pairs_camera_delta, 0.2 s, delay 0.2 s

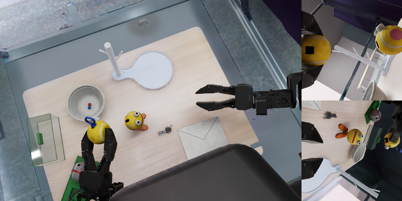R 174 -9 809, -92 2 39, -10 -98 -17, 32. L -155 91 696, 5 -99 15, -91 1 42, 56. Camera 904, 0 -25 -97

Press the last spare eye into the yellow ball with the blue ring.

R: position x=+61 y=+3 z=+27 rotation rx=-8.0 ry=+3.4 rz=+7.3 grip=-1 | L: position x=+0 y=+0 z=+0 rotation rx=+0.0 ry=+0.0 rz=+0.0 grip=-16
